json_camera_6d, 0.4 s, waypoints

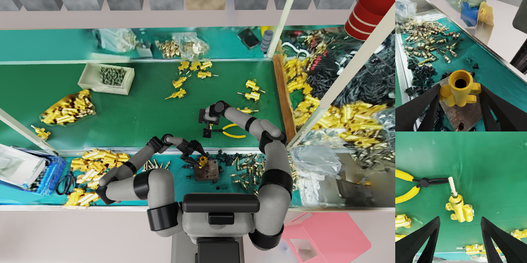R 62 -60 1293, 5 18 98, -99 -11 7, 57. L 21 136 1155, 78 62 13, -53 75 -39, 54. Camera 1196, -1 -46 -89
{"right": {"position": [0.062, -0.060, 1.293], "rotation": [-0.125, 0.977, -0.172, -0.991, -0.115, 0.068], "gripper": 0.057}, "left": {"position": [0.021, 0.136, 1.155], "rotation": [0.339, -0.237, -0.910, -0.530, 0.751, -0.393], "gripper": 0.054}}

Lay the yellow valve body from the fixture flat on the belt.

{"right": {"position": [0.067, -0.062, 1.292], "rotation": [-0.188, 0.965, -0.184, -0.980, -0.172, 0.102], "gripper": 0.058}, "left": {"position": [0.015, 0.129, 1.157], "rotation": [0.350, -0.221, -0.910, -0.531, 0.754, -0.387], "gripper": 0.013}}
